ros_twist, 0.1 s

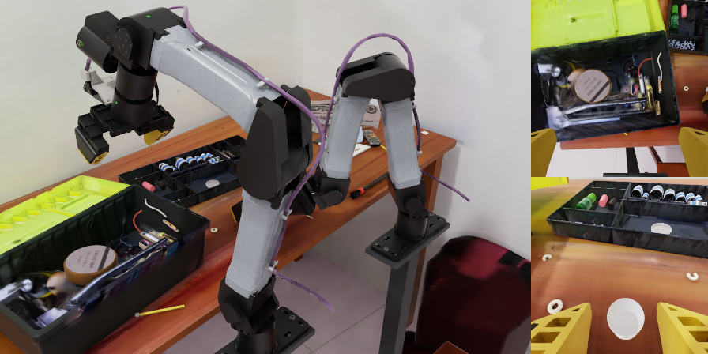R 307 -16 40, 91 14 -40, 16 -99 0, 48. L 277 276 305, 46 1 -89, 0 -100 -1, 93. Camera -482 670 733, 62 -60 -51, -69 -72 0

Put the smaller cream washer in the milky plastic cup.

right_twist: {linear: {x: 0.008, y: -0.080, z: 0.078}, angular: {x: -0.06, y: 0.56, z: 0.09}}
right_gripper: {position: 0.048}
left_twist: {linear: {x: 0.000, y: 0.000, z: 0.000}, angular: {x: 0.00, y: 0.00, z: 0.00}}
left_gripper: {position: 0.093}
